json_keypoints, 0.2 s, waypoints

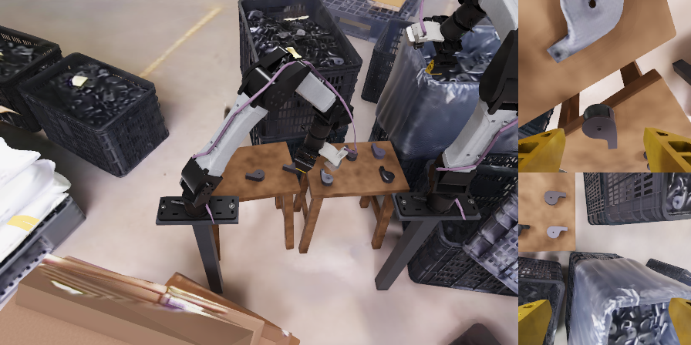R 331 -303 780, 36 23 -90, 91 12 40, 88. L 226 -3 462, 1 15 -99, -88 48 6, 58. Camera -521 161 1332, 63 -1 -78, -2 -100 0
{"right": {"points": [287.4, -331.2, 887.9, 281.5, -309.4, 758.2, 380.0, -296.6, 800.9]}, "left": {"points": [224.7, -21.5, 580.4, 192.3, 15.4, 464.2, 260.4, -21.6, 459.4]}}

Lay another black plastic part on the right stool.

{"right": {"points": [287.2, -331.1, 887.8, 281.2, -309.4, 758.0, 380.3, -296.6, 801.1]}, "left": {"points": [231.0, -10.1, 594.4, 203.7, 24.8, 476.3, 274.2, -8.1, 475.8]}}
